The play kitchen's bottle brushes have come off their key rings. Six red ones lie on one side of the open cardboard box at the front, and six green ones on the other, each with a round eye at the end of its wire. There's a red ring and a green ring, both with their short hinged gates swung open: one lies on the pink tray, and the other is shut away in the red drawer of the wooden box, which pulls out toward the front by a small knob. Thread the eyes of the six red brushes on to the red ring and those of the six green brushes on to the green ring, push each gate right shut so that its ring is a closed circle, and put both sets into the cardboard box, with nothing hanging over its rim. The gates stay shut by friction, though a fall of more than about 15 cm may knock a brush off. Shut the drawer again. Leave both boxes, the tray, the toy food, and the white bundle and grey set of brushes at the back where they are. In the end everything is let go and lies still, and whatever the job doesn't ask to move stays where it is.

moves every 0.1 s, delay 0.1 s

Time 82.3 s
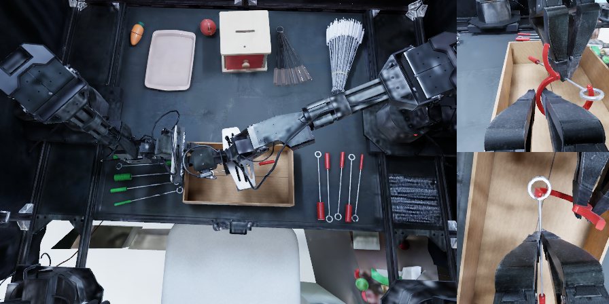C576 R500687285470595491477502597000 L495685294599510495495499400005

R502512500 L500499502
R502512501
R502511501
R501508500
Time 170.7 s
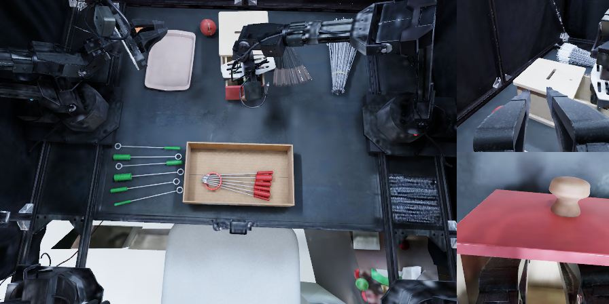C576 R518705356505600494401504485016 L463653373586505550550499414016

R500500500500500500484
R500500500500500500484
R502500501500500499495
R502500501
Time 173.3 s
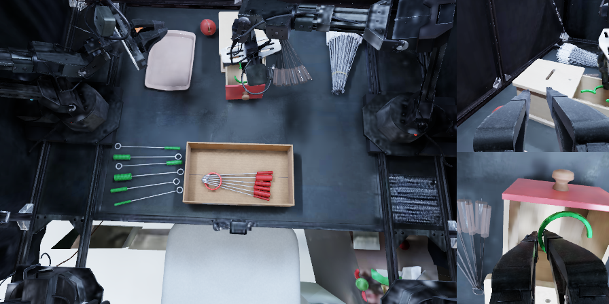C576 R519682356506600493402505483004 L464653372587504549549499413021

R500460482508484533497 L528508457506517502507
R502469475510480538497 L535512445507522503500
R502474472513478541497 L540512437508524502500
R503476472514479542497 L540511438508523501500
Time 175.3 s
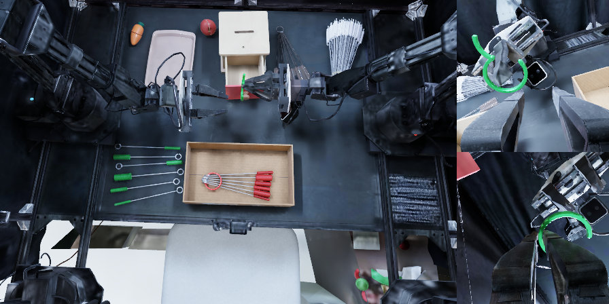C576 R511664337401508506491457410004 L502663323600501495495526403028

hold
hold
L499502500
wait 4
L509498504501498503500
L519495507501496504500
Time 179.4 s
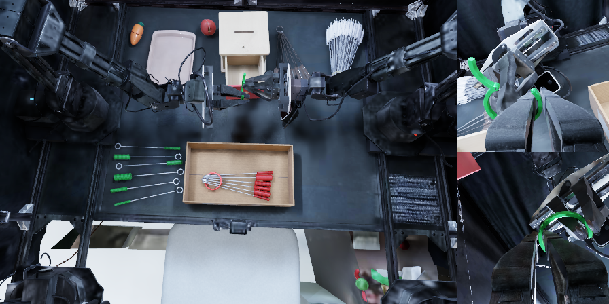C576 R511664337401508506491457410005 L516662326600506500498527404004

R499499500500500500510
L500501503
L500501503
L500501503
L500500503
R512498499 L500501503
R524498499 L500501503
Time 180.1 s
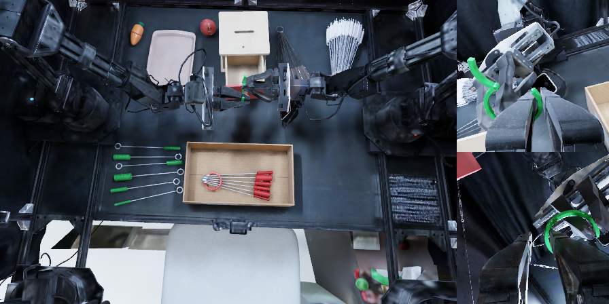C576 R511663337401508507490457410016 L516661325600505499497527404004

R530499500486500500513 L500501503
R530500500471501501513 L500501503
R520502500456502502507
R511503500448502502500
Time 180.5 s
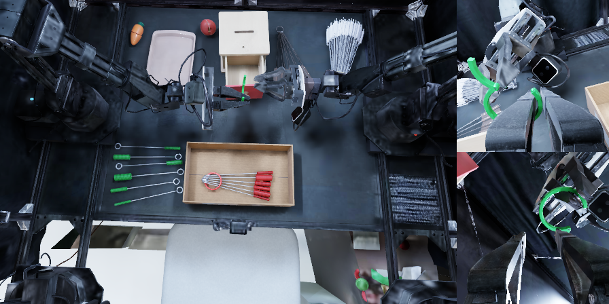C576 R519661337400506506492436423028 L516661325600505499497527404004

R505503501444502502500
R504503502443502502500
R503503501443501502500
R503504502443500501500
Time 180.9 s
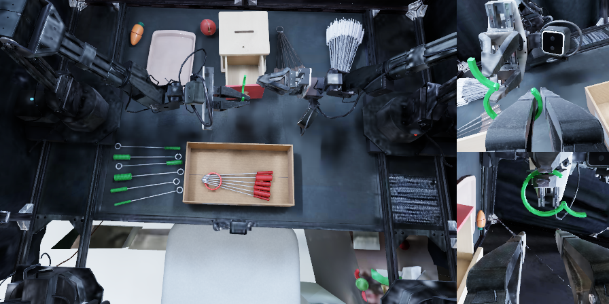C576 R520660337400502505497401484028 L516661325600505499497527404004

R502504502443500501500
R502505503443500501500
R502506501442499501500
R501506501442498501500
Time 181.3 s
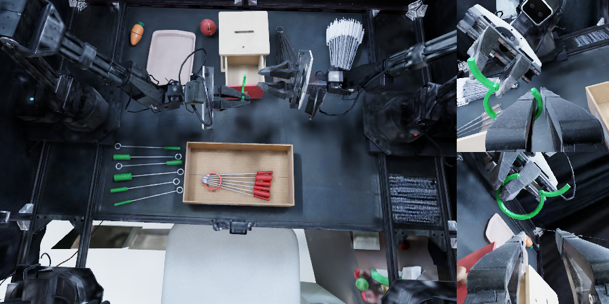C576 R520659338400498504504416555028 L516661325600505499498527404004

R501506502442498501500
R501504502443497501500
R500504501452497501500
R500504502462498501500
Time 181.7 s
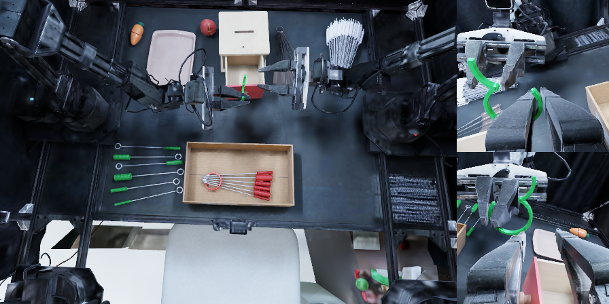C576 R520658339400495503504474597028 L516661325600505499498527404004

R500504501479499500500
R500505500491499499500
R500504500
R500504500
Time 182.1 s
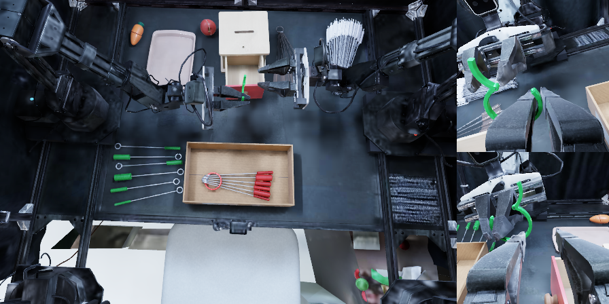C576 R520658339400494503503499600028 L516662325600505499498527404004

R499505500
R499505500
R500504500
R500502500
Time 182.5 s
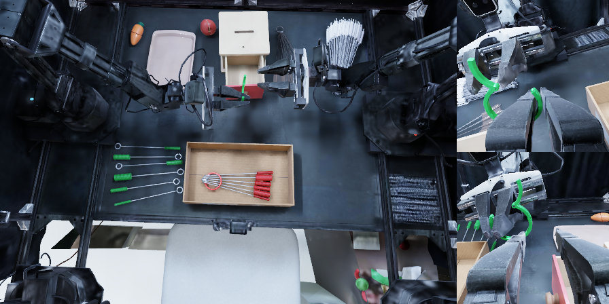C576 R520659339400494503503500600028 L516662325600505499498527404004

hold
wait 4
R492501496
R483502492501500501500
R476501490
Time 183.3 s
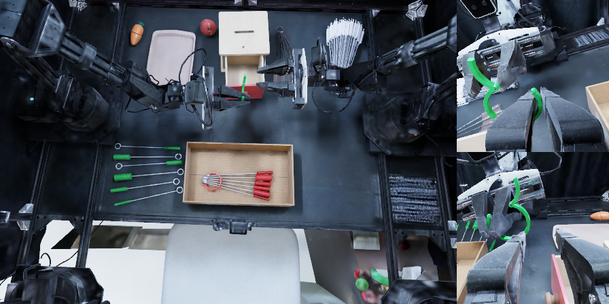C576 R519660340400494504504501600028 L516662325600505499498527404004

R473500490
R474499494
R477498496
R486498497
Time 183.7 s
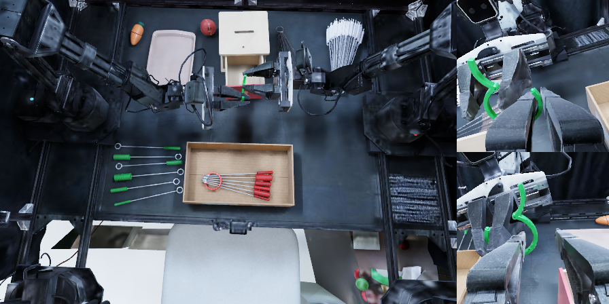C576 R510660338400494504504501600028 L516662325600505499498527404004

R494499497
R498499496
R499499496
R499498496501499500471
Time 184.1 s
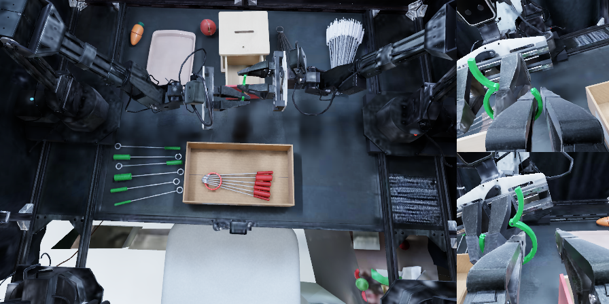C576 R508660338400494504504501600028 L516662325600505499498527404004

R499498496501499501471
R499499496501500500485
R499498500 L500499497
R499498499 L500499498
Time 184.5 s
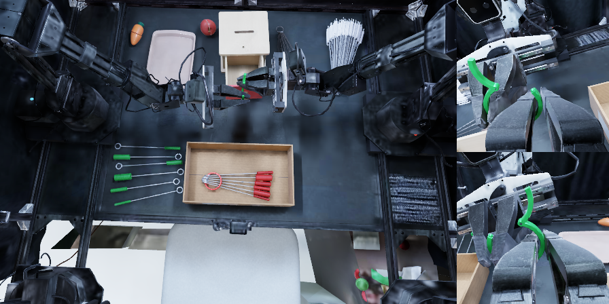C576 R507660337400494503503500600003 L516662326600506500498527404004

R500498499 L500499497
R500498500 L500499498
R500498499 L500499497
R500498499 L500499498
L500499497
R500498500
R500498500 L500499498
hold
L500499498
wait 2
L500499499500501500514
L500499499500501500513
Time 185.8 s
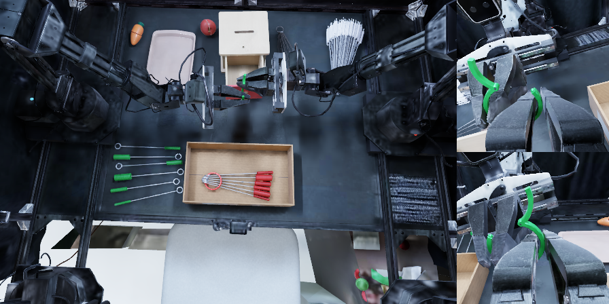C576 R507660337400494504504500600003 L516662326600506500498527404005

L500499500500500500510
hold
L500500502
hold
